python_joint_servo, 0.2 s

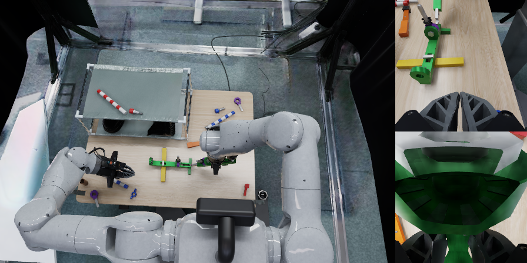R joints 16 -92 -53 -96 -83 -41 -9, 336 -3 108, 0 -7 -100, -100 3 0, 22. L joints 71 -9 -34 -78 -33 -30 -63, 269 346 104, 0 -71 -71, -100 0 0, 0. Camera -23 53 1304, 38 2 -92, 5 -100 0
right.servo_j([0.282, -1.599, -0.922, -1.667, -1.448, -0.712, -0.165])
right.gripper.move(0.022)
left.servo_j([1.247, -0.160, -0.600, -1.354, -0.584, -0.529, -1.106])
left.gripper.move(0.000)

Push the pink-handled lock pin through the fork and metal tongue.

right.servo_j([0.284, -1.639, -0.940, -1.643, -1.431, -0.698, -0.172])
right.gripper.move(0.009)
